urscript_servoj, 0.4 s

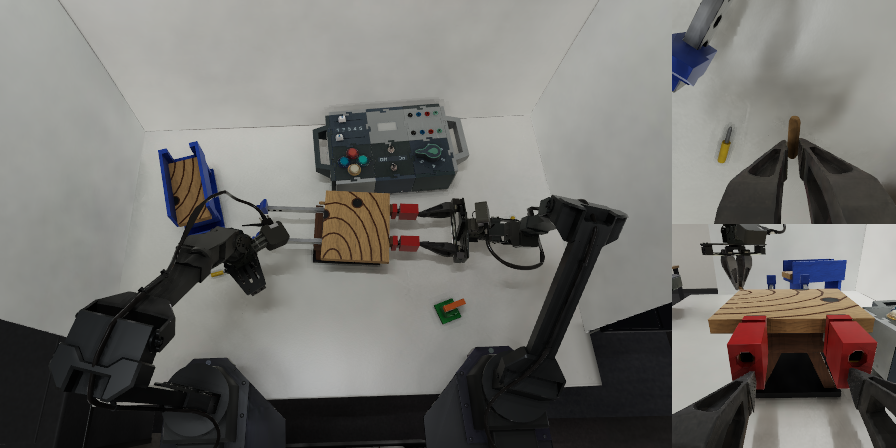R joints -17 48 26 -101 -92 15, 352 -180 94, 8 100 -1, 100 -8 1, 66. L joints -15 1 46 0 43 45, 257 226 97, -1 0 -100, -87 -49 1, 6. Camera -20 32 1017, 39 -1 -92, -4 -100 -1
servoj([-0.2990, 0.8296, 0.4483, -1.7676, -1.6029, 0.2668]) # right
rq_move(5) # right
servoj([-0.2701, 0.0089, 0.8045, -0.0058, 0.7567, 0.7827]) # left
rq_move(232) # left

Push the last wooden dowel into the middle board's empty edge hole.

rq_move(1) # right
servoj([-0.3885, 0.0370, 0.6410, -0.0055, 0.8748, 0.9058]) # left
rq_move(255) # left
